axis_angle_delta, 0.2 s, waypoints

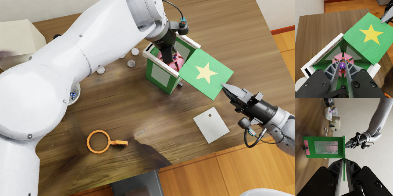R 296 -344 207, 81 59 0, 0 0 100, 4. L 447 -232 206, -5 -45 -89, -99 15 -2, 12. Camera 142 -34 870, 26 -11 -96, -27 -96 4

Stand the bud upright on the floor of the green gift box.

right position: 0.0 0.0 0.0; rotation: 0.11 0.72 0.69 1.0; gripper: 0.0
left position: -0.2 -0.2 -0.9; rotation: -0.65 0.71 0.27 0.6; gripper: 0.0
